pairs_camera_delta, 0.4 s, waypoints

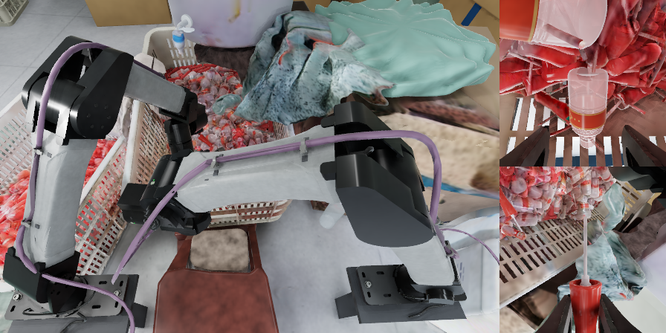R -57 -22 525, 21 -55 81, -48 -78 -40, 18. L -160 60 688, 9 88 47, 99 -13 6, 49. Camera 912, 3 -56 -82

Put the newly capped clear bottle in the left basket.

R: position x=+0 y=+0 z=+0 grip=-18 | L: position x=+4 y=+30 z=+22 rotation rx=+1.6 ry=+0.5 rz=-0.1 grip=+1
